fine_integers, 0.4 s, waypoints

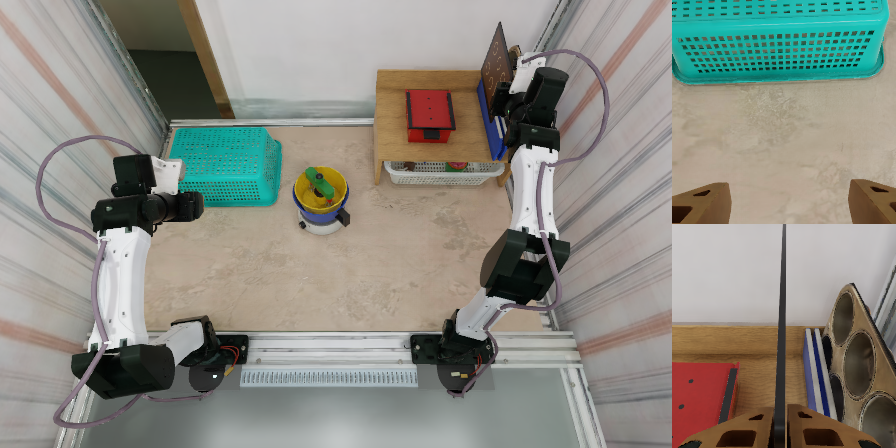R 518 -413 369, 96 -6 -29, -5 -100 2, 2. L 281 329 249, 60 -1 -80, -2 -100 1, 49. Camera -168 -28 960, 48 1 -88, 0 -100 -1
51807,-41287,36851,24800,-433,18437,246,28059,32917,24869,29727,-217,9829,4907

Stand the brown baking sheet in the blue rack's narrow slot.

51839,-43889,34451,25511,-295,18045,0,27238,33139,23614,30002,-26,9124,4961
